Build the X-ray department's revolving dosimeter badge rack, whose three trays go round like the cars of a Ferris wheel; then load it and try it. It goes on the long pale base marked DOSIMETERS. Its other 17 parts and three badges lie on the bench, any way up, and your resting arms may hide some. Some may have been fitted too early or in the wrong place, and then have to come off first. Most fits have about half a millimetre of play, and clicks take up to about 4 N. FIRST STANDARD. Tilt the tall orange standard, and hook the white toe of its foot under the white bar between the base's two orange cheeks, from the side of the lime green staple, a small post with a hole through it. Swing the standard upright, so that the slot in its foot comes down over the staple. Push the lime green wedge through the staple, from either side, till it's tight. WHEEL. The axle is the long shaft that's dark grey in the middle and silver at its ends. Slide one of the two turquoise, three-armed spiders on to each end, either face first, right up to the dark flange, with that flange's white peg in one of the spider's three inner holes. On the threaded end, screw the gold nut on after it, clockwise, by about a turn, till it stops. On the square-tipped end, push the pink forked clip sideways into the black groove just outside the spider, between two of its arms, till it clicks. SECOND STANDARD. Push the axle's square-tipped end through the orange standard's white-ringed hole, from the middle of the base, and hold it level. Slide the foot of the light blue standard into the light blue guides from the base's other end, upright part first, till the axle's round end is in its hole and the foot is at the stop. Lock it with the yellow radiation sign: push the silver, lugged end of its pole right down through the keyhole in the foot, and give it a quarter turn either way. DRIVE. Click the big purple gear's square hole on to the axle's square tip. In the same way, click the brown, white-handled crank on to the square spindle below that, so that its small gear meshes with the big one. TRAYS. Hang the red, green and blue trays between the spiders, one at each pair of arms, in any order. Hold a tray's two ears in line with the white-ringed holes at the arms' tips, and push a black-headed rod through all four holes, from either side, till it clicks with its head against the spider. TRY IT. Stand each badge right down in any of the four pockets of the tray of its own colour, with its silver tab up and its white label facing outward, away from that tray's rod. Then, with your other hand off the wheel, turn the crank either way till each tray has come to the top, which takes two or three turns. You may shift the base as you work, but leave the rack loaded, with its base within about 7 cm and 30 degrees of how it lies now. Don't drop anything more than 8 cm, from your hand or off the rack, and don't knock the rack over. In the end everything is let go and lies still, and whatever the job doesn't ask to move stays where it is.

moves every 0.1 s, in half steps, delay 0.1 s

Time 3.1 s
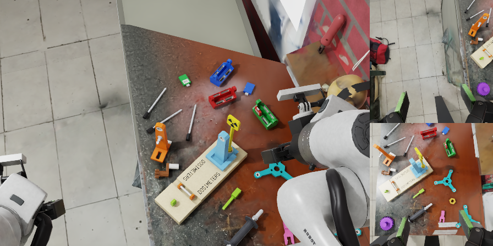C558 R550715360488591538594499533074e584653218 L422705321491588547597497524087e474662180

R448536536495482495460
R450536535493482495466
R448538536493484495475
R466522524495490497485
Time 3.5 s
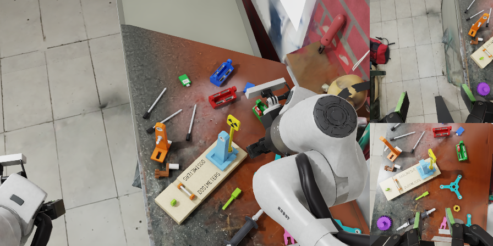C558 R540723367487594532589497545035e583645231 L422705321491588547597497524087e474662180

R466522524495490497495
R460528525495486497500
R444542535493482495500
R465526528497488497500
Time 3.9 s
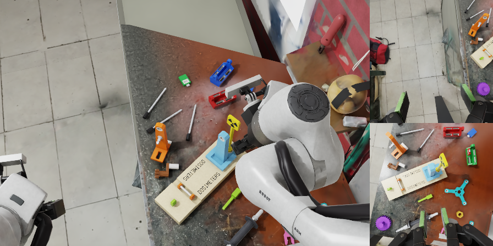C558 R532729372487595528584496554030e580640243 L422705321491588547597497524087e474662180

R470520523495490497500
R460524523495486495500
R442542535492482493500
R463526528495490497500
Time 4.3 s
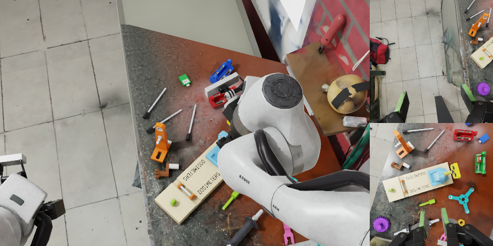C558 R523735378488597523578494562030e575636256 L422705321491588547597497524087e474662180

R470522523496490499500
R462524523495484497500
R444542533492482493500
R463528528495490497500
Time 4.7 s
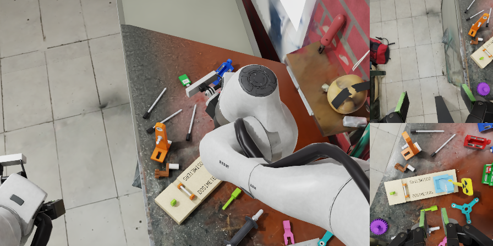C558 R516741383489598518572495570030e570635267 L422705321491588547597497524087e474662180

R469522525495490497500
R462524525495484495500
R444542535492482493500
R463528527495490497500
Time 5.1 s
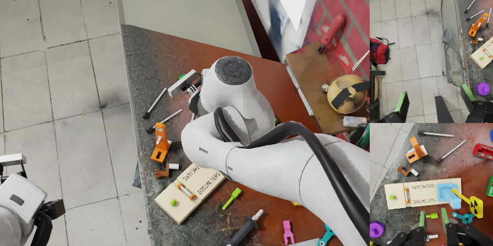C558 R507748388491599514564495577030e563636279 L422705321491588547597497524087e474662180

R470520521495490497500
R462524523495486495500
R444542535490482494500
R463530528495490497500
